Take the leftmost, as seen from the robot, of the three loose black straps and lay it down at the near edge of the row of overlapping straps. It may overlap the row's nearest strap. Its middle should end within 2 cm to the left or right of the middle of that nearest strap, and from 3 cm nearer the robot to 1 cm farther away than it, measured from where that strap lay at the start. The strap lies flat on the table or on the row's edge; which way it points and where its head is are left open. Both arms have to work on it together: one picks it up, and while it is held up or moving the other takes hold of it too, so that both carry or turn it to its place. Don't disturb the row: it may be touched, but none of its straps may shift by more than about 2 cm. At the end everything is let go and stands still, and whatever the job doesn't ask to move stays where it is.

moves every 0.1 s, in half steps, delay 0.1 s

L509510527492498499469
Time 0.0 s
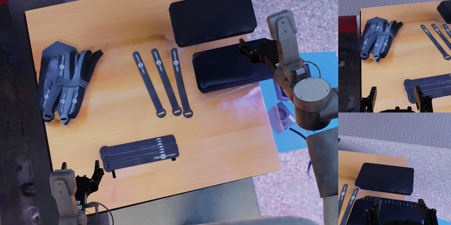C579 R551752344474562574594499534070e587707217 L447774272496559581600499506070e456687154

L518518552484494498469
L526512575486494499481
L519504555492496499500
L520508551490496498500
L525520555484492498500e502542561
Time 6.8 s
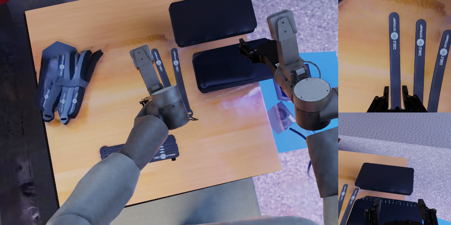C579 R551752344474562574594499534070e587707217 L489802319487594533592499539024e460703238

L499502497
hold
hold
hold
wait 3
R478500485500488500474 L497486497498508499490
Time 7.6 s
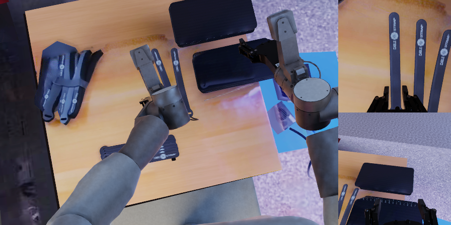C579 R551752344474562574594499534070e588706217 L489802319487594532592499540024e460703238

R455502471500476500474 L495470496498514499490
R449504465501470498483 L491462496503526499490
R451506466499470497500 L490464492503536499490
R451508466499470497500 L484470487500540500490
R451506467500470500500 L485470490500540500490
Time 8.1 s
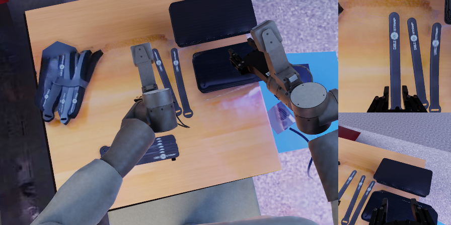C579 R540752337459563566584499554044e594705217 L487795317494594534598499520024e449703235

R454510469500470500500 L480474490502540501490
R456514470499470497500 L480476492504540501490
R456516470499470497500 L477480489502540501490
R457514472501470498500 L475482488502540501490
R460518471501470498500 L471488486501540503490
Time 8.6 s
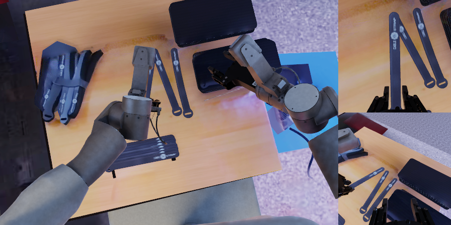C579 R528755328442563552567499575044e601703222 L483790313507594534599498484024e432700233

R459520473501470498500 L474492485499540502490
R461522474499472497500 L474494485501538503490
R461522474498472499500 L471496486501538503490
R462524476500470500500 L472498483500540500490
R464528477501470498500 L469496486502540501490
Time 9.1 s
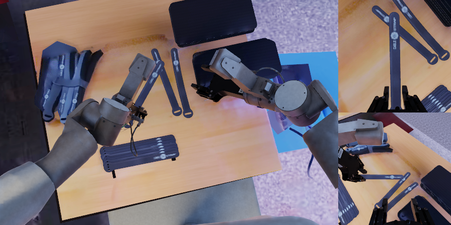C579 R517760320431563535544500590044e603702229 L477789309519594529587498450024e419691235

R466530478501470498500 L469496486501540503490
R464530477501472498500 L474496485501538503490
R467532480501472498500 L473496487502538501490
R464532477498470499500 L474498485500540500490
R467534480498470499500 L472500489501538503490
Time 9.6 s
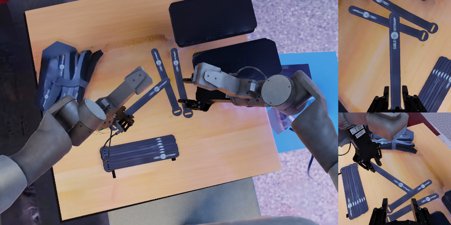C579 R508768314425564515519499598044e601703239 L472788304529593521563498422024e410681239

R466534482500472500500 L473498491501538503490
R469534486501474498500 L478498489499536502490
R474530485500478500500 L479500494501528503490e493488506
R478524489500482500500 L484500496502522501490e496494500
R489514496500490500500 L493500497500512500490
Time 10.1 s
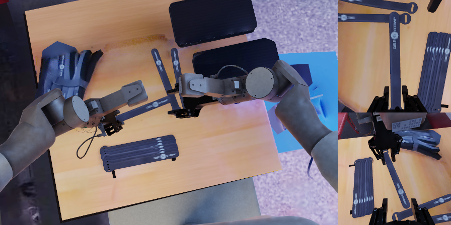C579 R501776309423564497496500600044e594703249 L467789301533594512536499407024e407675242

R490510498500492500500 L492498499500510500490
R490514494500490500500 L494498498500512500490
R488514493500490500500 L494500500500512500490
R491510496500492500500 L496500500500510500490
R493508497500494500500 L498498499500510500490
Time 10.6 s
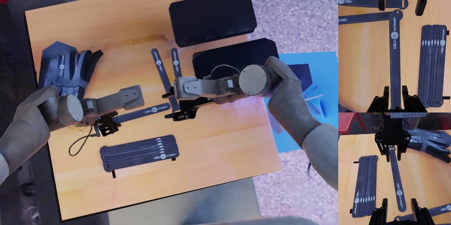C579 R498780307424564491487500599044e590703253 L466789300534594508527499404024e407673243

R493508495500494500500 L498498499500510500490
R493510495500494500500 L498500499502508501490
R493510497501494498500 L498500499502508501490
R494504498
R496500499
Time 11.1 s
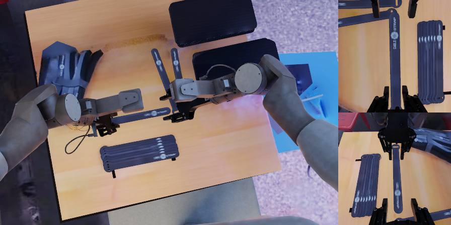C579 R497782306425565487483500599044e587703255 L465789300535593506520499402024e407673244

hold
hold
R488510497500498500495
R480520496500498500495
R478520496499500502494
R488510497500500500494
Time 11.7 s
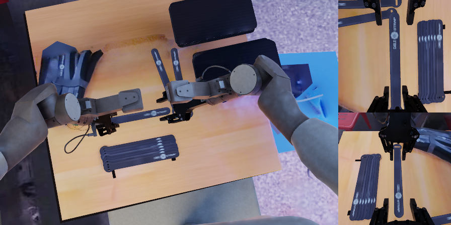C579 R494784306425565486482500598039e584703256 L465789300535594506519500402024e407673244

R494510500498500499495
R493512501
R493514501
R494514500
R494514500
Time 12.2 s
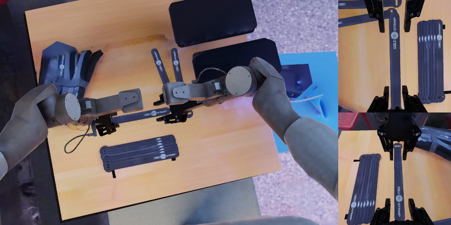C579 R493788305425564486482501598034e581703258 L465789300535594506519500402024e407673244

R492514499
R496508500502500501495
R497502501502500501495
R500500500500500500494
R500500500500500500494
